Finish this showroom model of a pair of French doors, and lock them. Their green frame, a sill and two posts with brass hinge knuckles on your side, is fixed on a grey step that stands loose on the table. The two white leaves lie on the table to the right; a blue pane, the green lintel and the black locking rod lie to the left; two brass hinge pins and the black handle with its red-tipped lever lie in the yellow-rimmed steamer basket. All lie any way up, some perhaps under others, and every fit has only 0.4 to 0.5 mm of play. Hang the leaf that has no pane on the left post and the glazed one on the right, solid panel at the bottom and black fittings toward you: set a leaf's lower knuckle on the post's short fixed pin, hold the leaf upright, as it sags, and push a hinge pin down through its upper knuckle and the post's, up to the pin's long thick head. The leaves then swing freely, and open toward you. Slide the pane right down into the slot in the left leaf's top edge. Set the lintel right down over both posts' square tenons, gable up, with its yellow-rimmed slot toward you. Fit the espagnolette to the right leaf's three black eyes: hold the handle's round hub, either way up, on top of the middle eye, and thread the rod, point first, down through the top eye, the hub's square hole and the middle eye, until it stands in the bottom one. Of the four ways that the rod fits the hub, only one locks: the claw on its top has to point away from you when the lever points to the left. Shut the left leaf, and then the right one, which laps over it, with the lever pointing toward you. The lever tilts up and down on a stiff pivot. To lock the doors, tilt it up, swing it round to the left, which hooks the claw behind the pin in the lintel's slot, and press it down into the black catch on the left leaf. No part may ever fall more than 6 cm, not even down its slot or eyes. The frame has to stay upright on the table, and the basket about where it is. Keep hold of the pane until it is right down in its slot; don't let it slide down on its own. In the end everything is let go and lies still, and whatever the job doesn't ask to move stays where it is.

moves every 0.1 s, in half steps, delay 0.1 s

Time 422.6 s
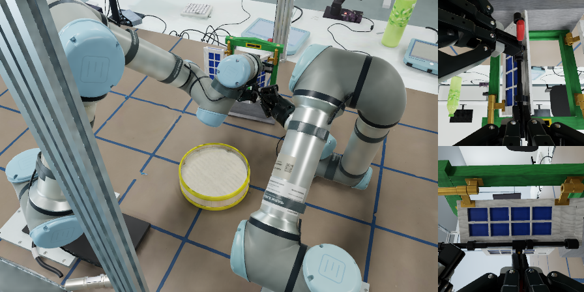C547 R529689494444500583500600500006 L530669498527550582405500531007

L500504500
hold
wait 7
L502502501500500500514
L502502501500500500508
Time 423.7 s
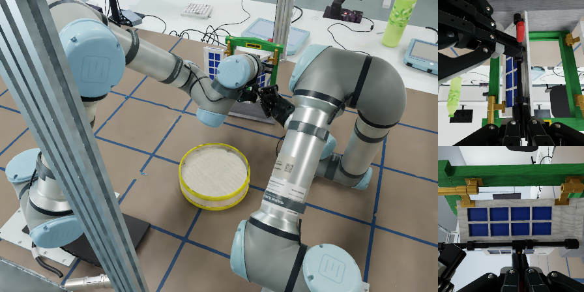C547 R529689494444500583500600500006 L530669498527550582405500531007

L502502501500500500508
L500502500500500500508
hold
hold
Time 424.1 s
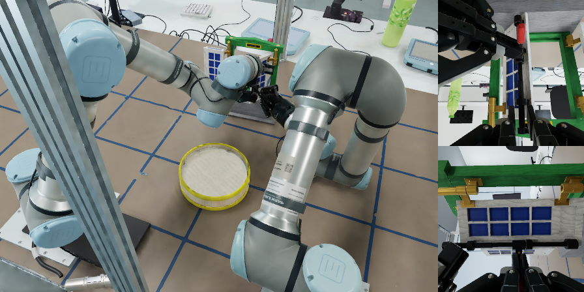C547 R529689494444500583500600500006 L530670498527550582405500531015

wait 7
L496490486
L491480471
L481462440
L472446417
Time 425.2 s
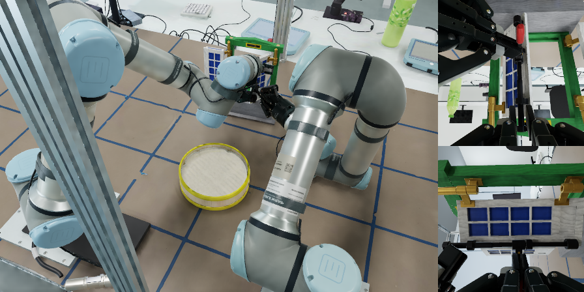C547 R529689494444500583500600500006 L529669497527550582405500531015

L451434417490500502500
L433428422479500506500
L414442486464500511500
L404458546453500514500
